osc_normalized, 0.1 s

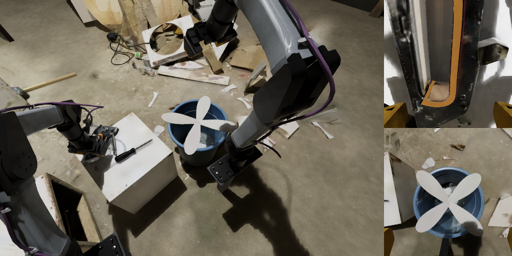R 280 -328 367, 46 0 -89, -2 -100 -1, 93. L 368 155 35, -5 1 -100, -64 -77 3, 69. Camera -124 1 697, 45 -31 -84, -57 -82 -1

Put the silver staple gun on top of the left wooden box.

[0.000, 0.000, 0.000, 0.000, 0.000, 0.000, -1.00, -0.001, 0.000, -0.012, 0.000, 0.000, 0.000, -0.45]
